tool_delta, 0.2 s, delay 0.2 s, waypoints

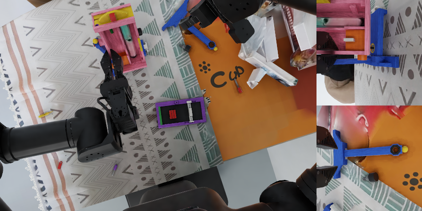R 108 701 292, -22 95 23, -68 2 -74, 35. L -146 668 158, -23 48 85, -97 0 -26, 7. Camera 808, 1 100 -1, 100 -1 0

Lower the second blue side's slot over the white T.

R513486526497506497501 L500500500500499501493
